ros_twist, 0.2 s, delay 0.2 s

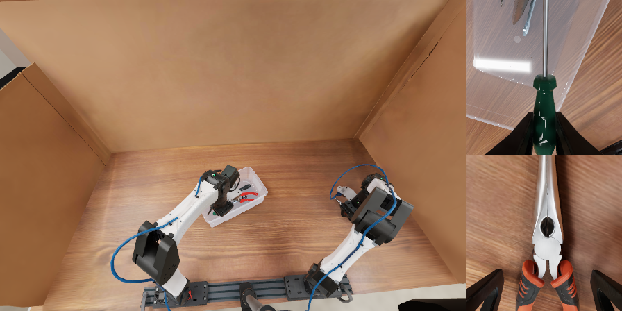R 276 -518 13, -1 1 -100, 40 -92 -1, 71. L 272 91 150, 9 7 -99, -77 -63 -12, 19. Camera -48 27 900, 63 -1 -78, -5 -100 -3

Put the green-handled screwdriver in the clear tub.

right_twist: {linear: {x: 0.000, y: 0.000, z: 0.000}, angular: {x: 0.00, y: 0.00, z: 0.00}}
right_gripper: {position: 0.073}
left_twist: {linear: {x: 0.095, y: 0.042, z: -0.100}, angular: {x: 0.04, y: -0.06, z: -0.23}}
left_gripper: {position: 0.000}
